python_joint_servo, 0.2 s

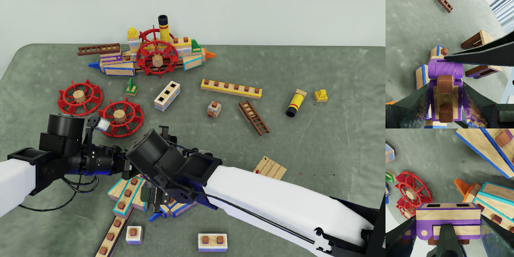R joints 57 107 83 -27 17 140, 324 80 130, 55 33 -76, -83 10 -56, 63. L joints -13 88 50 -11 49 -7, 328 93 127, 24 -83 -50, -52 -55 65, 31. Camera 5 -8 708, 58 0 -81, 1 -100 0
right.servo_j([0.988, 1.868, 1.450, -0.471, 0.293, 2.438])
right.gripper.move(0.063)
left.servo_j([-0.228, 1.544, 0.881, -0.189, 0.848, -0.117])
left.gripper.move(0.031)

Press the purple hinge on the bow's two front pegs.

right.servo_j([0.988, 1.868, 1.450, -0.471, 0.292, 2.440])
right.gripper.move(0.028)
left.servo_j([-0.228, 1.544, 0.882, -0.192, 0.848, -0.116])
left.gripper.move(0.000)
